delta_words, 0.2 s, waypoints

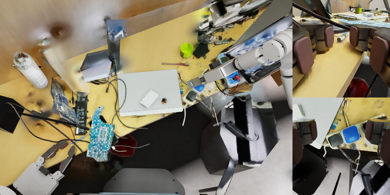R 247 1072 519, -29 93 24, 86 14 50, 101. L -365 1222 240, 58 8 81, 82 0 -58, 41. Camera 1241, 0 93 37, 100 0 0

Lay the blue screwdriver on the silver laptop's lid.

R right 0 L right 3 away 2 close 6
